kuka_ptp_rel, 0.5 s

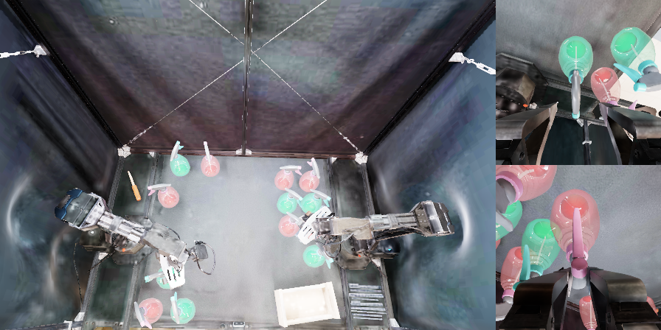R joints 6 -33 37 -18 69 -125, 44 -216 207, 28 30 -91, -71 71 2, 10. L joints -20 -10 14 -16 101 -44, -140 260 227, -15 34 -93, -92 -38 1, 51. Camera -229 8 1245, 44 -2 -90, 2 -100 3

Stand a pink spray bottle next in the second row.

R: PTP_REL {A1 0.03, A2 -0.03, A3 -0.01, A4 0.01, A5 0.07, A6 -0.05}
R: GRIP(0.0)
L: PTP_REL {A1 -0.04, A2 0.11, A3 -0.07, A4 -0.04, A5 0.02, A6 0.12}
L: GRIP(52.4)
